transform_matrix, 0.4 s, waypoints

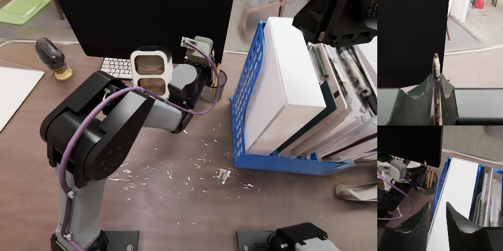R 318 -173 405, 93 17 -34, 18 -98 0, 20. L 515 -74 150, 90 -41 14, -42 -90 10, 9. Camera 55 -1 557, 48 0 -88, 0 -100 0
right matrix: 0.331 0.177 0.927 0.318 0.062 -0.984 0.166 -0.173 0.941 0.002 -0.337 0.405; gripper: 0.020
left matrix: -0.085 -0.422 0.903 0.515 0.146 -0.901 -0.408 -0.074 0.986 0.097 0.138 0.150; gripper: 0.009

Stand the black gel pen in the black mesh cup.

right matrix: 0.330 0.176 0.928 0.317 0.061 -0.984 0.165 -0.173 0.942 0.003 -0.335 0.405; gripper: 0.021
left matrix: -0.057 -0.420 0.906 0.509 0.120 -0.903 -0.412 -0.071 0.991 0.085 0.102 0.115; gripper: 0.000
